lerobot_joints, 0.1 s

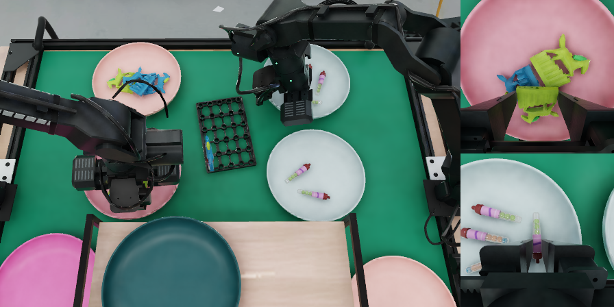R joints -33 131 100 -78 10 -27, 217 -183 21, -3 -37 -93, -100 7 0, 10. L joints 5 103 64 -56 -2 89, 28 176 28, 2 10 -100, 9 -99 -9, 54. Camera -220 -14 749, 39 -1 -92, -1 -100 0
{"right_j1.pos": -32.5, "right_j2.pos": 131.3, "right_j3.pos": 99.9, "right_j4.pos": -78.4, "right_j5.pos": 10.1, "right_j6.pos": -27.3, "right_grip.pos": 12, "left_j1.pos": 4.7, "left_j2.pos": 103.5, "left_j3.pos": 64.3, "left_j4.pos": -55.8, "left_j5.pos": -2.0, "left_j6.pos": 88.7, "left_grip.pos": 68}

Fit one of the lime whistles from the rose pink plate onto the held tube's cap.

{"right_j1.pos": -32.9, "right_j2.pos": 129.8, "right_j3.pos": 101.0, "right_j4.pos": -79.8, "right_j5.pos": 9.8, "right_j6.pos": -27.8, "right_grip.pos": 0, "left_j1.pos": 6.1, "left_j2.pos": 101.3, "left_j3.pos": 65.6, "left_j4.pos": -57.8, "left_j5.pos": -0.3, "left_j6.pos": 88.8, "left_grip.pos": 17}
